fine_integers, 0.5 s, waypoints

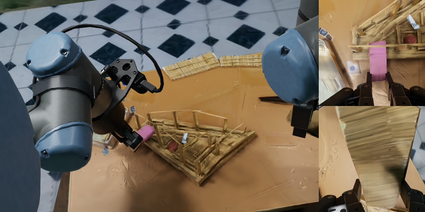R 463 -183 125, -8 4 -100, -88 47 9, 55. L 527 135 40, 18 -21 -96, -76 -65 0, 20. Camera -2 18 714, 68 6 -74, -5 -99 -13
46324,-18313,12468,15926,-26482,-1215,5504,52695,13509,3964,27308,-12472,3853,2024

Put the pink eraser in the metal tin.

46361,-18349,12539,15960,-26451,-1158,3987,53955,18450,5964,27319,-12483,3867,968
